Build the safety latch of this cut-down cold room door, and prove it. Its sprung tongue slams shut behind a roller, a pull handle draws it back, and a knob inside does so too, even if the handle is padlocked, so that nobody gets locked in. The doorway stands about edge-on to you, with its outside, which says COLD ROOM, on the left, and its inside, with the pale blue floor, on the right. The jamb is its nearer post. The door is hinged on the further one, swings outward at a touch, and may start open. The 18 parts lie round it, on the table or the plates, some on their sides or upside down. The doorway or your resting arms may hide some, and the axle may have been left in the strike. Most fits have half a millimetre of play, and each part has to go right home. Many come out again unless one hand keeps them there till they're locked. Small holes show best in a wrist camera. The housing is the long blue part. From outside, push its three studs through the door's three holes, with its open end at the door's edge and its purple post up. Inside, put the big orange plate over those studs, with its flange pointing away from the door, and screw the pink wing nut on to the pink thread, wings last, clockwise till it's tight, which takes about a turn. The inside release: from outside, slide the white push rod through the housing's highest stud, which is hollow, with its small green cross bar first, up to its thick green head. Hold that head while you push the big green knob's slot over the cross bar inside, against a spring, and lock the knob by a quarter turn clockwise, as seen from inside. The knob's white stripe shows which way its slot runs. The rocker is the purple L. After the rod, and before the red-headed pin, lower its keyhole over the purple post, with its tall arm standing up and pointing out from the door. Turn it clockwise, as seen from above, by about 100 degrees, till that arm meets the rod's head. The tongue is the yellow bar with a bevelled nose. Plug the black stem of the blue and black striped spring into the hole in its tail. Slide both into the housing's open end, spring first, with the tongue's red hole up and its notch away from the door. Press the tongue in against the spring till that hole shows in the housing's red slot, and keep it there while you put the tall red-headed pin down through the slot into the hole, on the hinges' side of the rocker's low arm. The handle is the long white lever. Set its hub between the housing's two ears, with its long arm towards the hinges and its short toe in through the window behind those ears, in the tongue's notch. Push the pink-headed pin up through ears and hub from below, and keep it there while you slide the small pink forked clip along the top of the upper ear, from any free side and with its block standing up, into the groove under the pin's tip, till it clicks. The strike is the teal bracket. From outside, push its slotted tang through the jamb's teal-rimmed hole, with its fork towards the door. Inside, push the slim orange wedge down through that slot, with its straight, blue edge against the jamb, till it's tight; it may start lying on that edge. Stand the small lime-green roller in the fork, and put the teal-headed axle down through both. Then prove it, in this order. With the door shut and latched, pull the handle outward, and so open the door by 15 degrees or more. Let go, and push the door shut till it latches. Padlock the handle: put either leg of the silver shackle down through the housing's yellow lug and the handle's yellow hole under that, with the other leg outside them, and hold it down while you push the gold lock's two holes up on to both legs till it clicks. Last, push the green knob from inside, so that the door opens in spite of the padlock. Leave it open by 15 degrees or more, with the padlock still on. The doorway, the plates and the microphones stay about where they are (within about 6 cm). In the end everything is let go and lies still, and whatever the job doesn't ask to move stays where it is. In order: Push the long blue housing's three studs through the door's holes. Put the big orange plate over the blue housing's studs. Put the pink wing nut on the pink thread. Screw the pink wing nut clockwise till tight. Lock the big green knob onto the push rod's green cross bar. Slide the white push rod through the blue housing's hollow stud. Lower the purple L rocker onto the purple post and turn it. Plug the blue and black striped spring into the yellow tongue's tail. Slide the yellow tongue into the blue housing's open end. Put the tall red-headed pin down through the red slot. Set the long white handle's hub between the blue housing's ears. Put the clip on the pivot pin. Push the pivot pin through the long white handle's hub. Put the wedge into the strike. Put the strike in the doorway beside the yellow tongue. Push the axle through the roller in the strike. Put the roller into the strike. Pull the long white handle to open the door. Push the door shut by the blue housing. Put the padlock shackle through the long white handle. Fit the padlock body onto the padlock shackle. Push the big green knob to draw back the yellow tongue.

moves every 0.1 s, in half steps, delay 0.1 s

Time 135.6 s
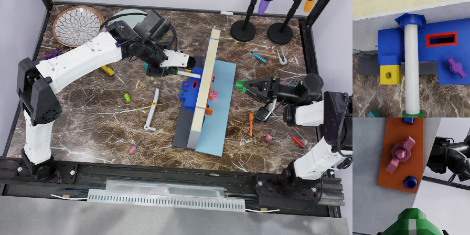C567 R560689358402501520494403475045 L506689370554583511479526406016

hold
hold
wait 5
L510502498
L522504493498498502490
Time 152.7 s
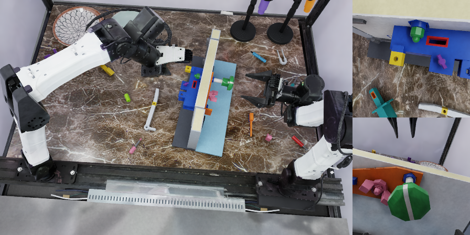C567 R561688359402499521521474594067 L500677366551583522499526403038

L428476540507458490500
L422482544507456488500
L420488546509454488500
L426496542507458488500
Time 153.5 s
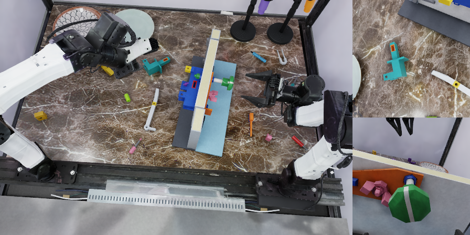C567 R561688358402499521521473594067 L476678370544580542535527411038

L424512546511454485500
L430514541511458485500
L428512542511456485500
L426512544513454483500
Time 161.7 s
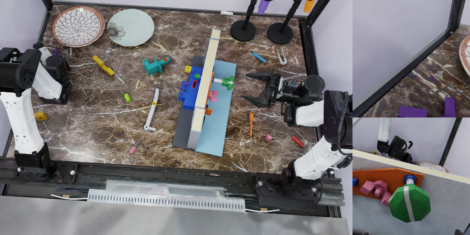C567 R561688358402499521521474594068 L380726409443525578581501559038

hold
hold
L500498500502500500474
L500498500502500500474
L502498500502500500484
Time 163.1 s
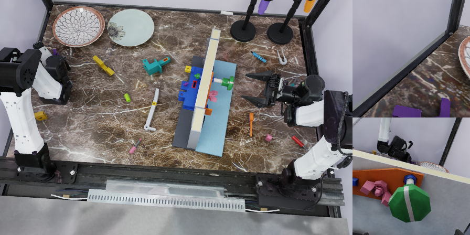C567 R561688358402499521521474594068 L380726409443524578581500559012

L500502500498500500526
L500502500498500500526
L500502500498500500516
hold
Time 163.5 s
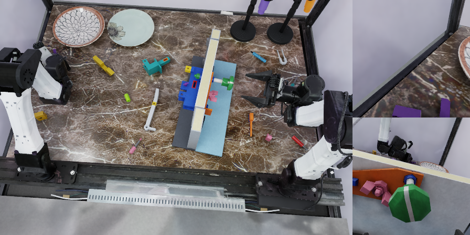C567 R561688358402499521521474594068 L380726409443524578581500559038

hold
hold
hold
hold
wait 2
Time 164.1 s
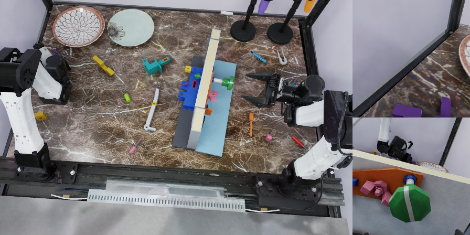C567 R561688358402499521521474594068 L380726409443525578581501559038

hold
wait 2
L513492479504498498500
L526486459504494496500
L537486446496498492487
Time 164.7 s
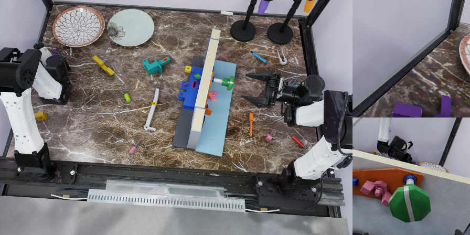C567 R561688358402499521521474594068 L381727408443526578581502558038

L539480444492498490487
L532464464487502483491
L527464477479506479500
L515472481467504476500
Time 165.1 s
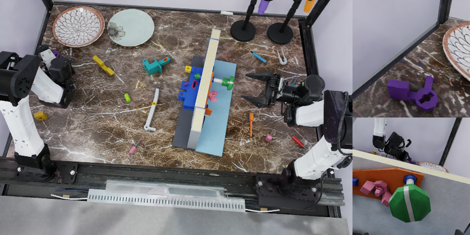C567 R561688358402499521521474594068 L388722403447531579583500555025

L511482481459504472500
L513494483450502470500
L515504477444500471500
L512512467440496471500
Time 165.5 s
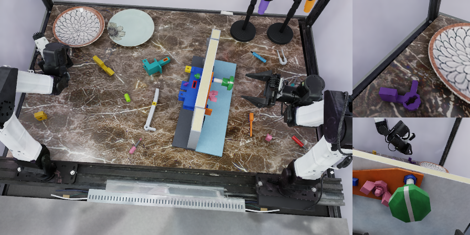C567 R561688358402499521521474594068 L392713404455546577585497552025

L510514461440494469500
L508510458440492469500
L506502460442488471500
L508494462446486471500
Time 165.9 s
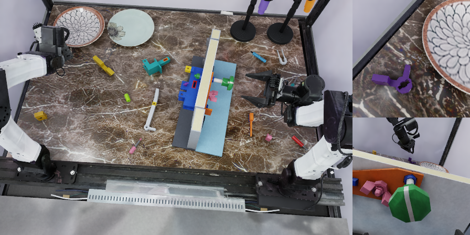C567 R561688358402499521521474594068 L395710404463568563585498552025

L508498462447484473500
L502520458453486480500
L496534454463488488500
L492536456474490493500
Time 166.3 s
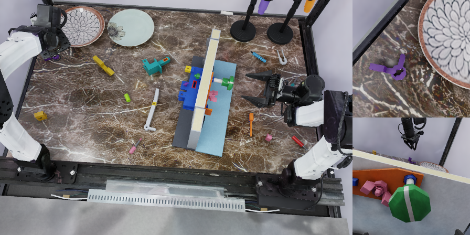C567 R561688358402499521521474594068 L398705404470582549583497556025

L488526469484492497500
L487518481490492498500
L487516487494492498500
L490514491494494498500
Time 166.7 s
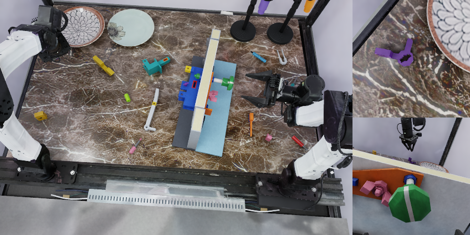C567 R561688358402499521521474594068 L398707400470585543582500557025

L494510494
L498506496
hold
hold
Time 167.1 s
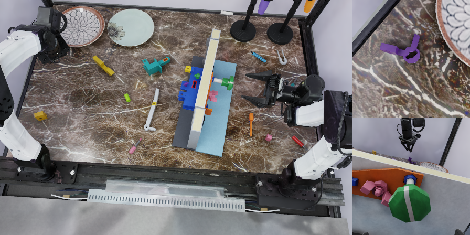C567 R561688358402499521521474594068 L397709399470587540581501559025

hold
L492512506502518502500
L485528513504534502500
L479538517506548502500
L481534525510556504500
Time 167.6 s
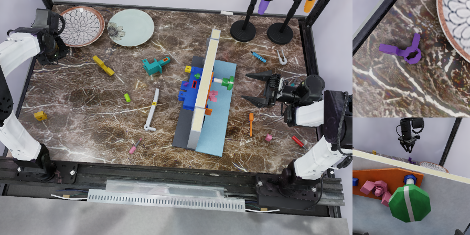C567 R561688358402499521521474594068 L395713398473588540584501555025

L489520531514552503500
L495514530514544505500
L497516528512532505500
L495522528510522504500
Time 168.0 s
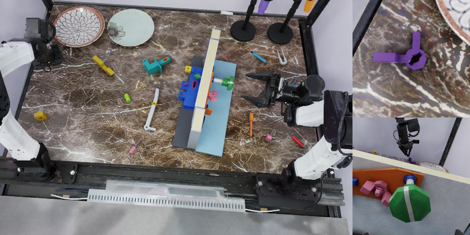C567 R561688358402499521521474594068 L391719399481587545592501539025

L493530528508514502500
L493536526504508502500
L497526520504506502500
L501520518504506502500
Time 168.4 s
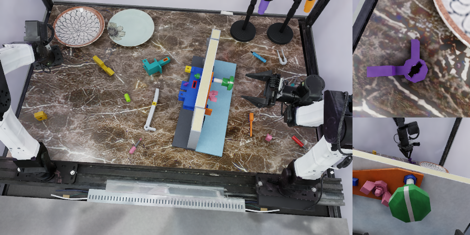C567 R561688358402499521521474594068 L389724402482587546594501535025

L499512516504506502500
L499514516504506502500
L499512512502506502500
L499510514504506502500
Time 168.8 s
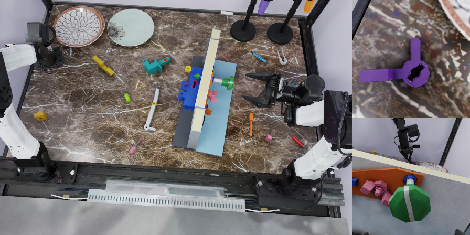C567 R561688358402499521521474594068 L389727402482587546594501535025

L499508516504504502500
L499510520506504502500
L499510518504504502500
L499502518506504502500
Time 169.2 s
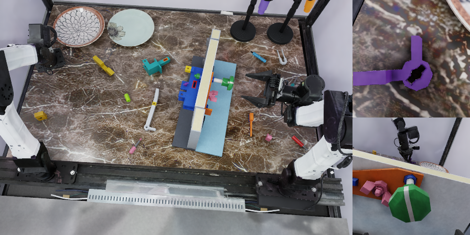C567 R561688358402499521521474594068 L389729403482588544594501535025

L499494518506504502500
L499490518508506502500
L499490518508506502500
L499490518508506502500
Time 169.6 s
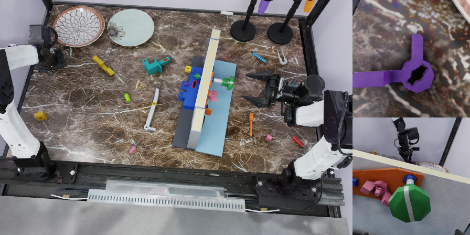C567 R561688358402499521521474594068 L389730403482588544594501535025

L501490514506504502500
L500494510
L502496506
L502496504
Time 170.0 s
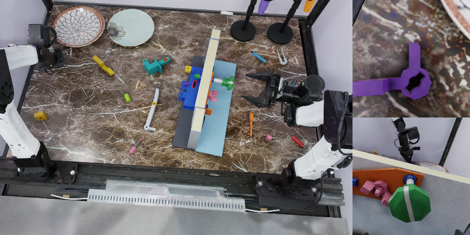C567 R561688358402499521521474594068 L388730404482587547594501533025

hold
hold
hold
L502498502500500500476
L502500500500500500476
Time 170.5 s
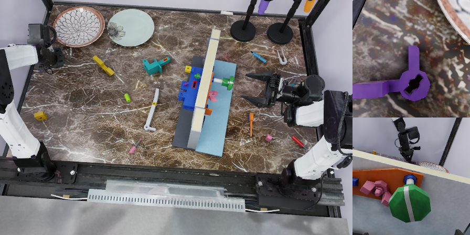C567 R561688358402499521521474594068 L388729405482586547594501533019

L502500500500500500489
hold
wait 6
L500502498498500500524
L500502498498500500524
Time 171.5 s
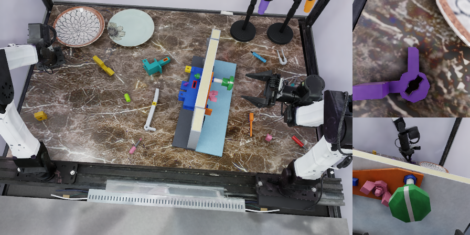C567 R561688358402499521521474594068 L388729405482586548594501533003

L500502498498500500519
hold
hold
hold
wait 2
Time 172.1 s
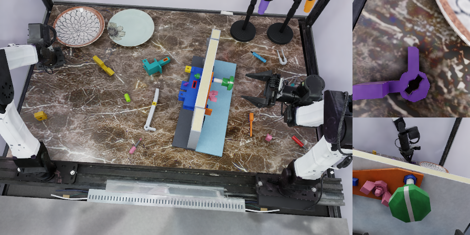C567 R561688358402499521521474594068 L388729405482586547594501533024

hold
hold
L505484480496500500500
L510470461492498500500
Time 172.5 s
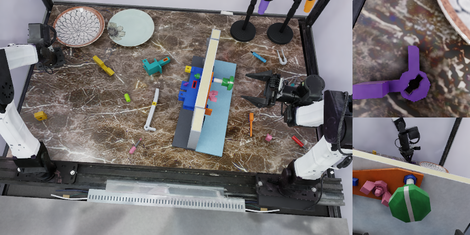C567 R561688358402499521521474594068 L388729405482587547594501533024

L514442453496498500500
L518412455504500500500
L520386451508500500500
L521382439
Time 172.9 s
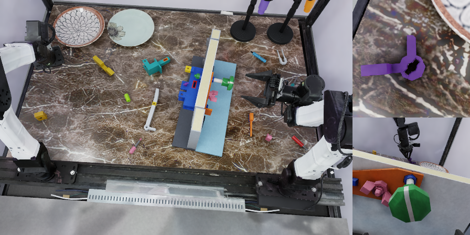C567 R561688358402499521521474594068 L390721401483587546595501532024

L515424443
L508464458
L499492476496496500500
L497502484
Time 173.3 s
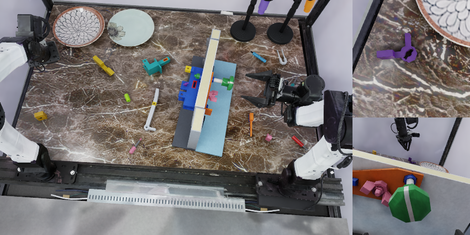C567 R561688358402499521521474594068 L393709395484586548595500531024

L498498490
L498496492
L496496492
L498496492
